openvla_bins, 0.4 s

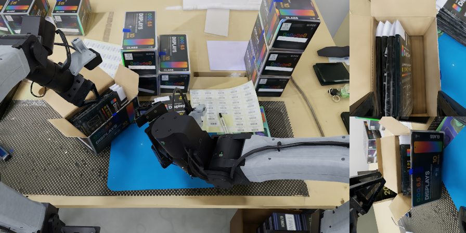R -61 24 648, -56 -31 77, 35 75 56, 97. L -223 -60 729, 38 24 90, 76 48 -45, 59. Camera 731, 1 -57 -82

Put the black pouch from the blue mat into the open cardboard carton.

128 128 128 128 128 128 255 128 127 125 129 128 128 156
